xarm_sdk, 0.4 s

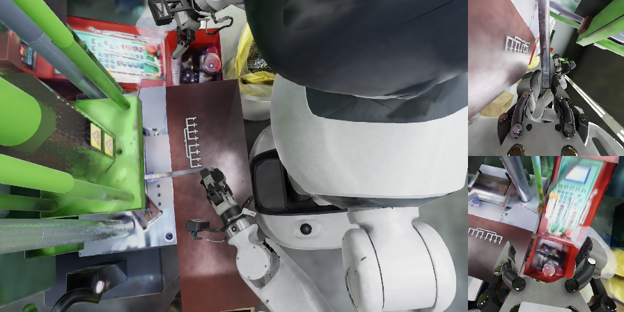R 357 -344 143, 77 22 -60, 28 -96 1, 121. L 275 33 112, 43 -89 -17, 36 -1 93, 18. Camera 217 159 937, -2 -20 -98, -100 10 0
right.set_servo_cartesian([356.7, -343.8, 143.1, 179.4, -53.2, 16.7])
right.set_gripper_position(850)
left.set_servo_cartesian([274.9, 32.9, 112.2, 100.6, 18.6, 29.3])
left.set_gripper_position(128)

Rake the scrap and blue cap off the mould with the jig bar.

left.set_servo_cartesian([215.9, 35.6, 96.0, 101.2, 18.9, 29.3])
left.set_gripper_position(0)
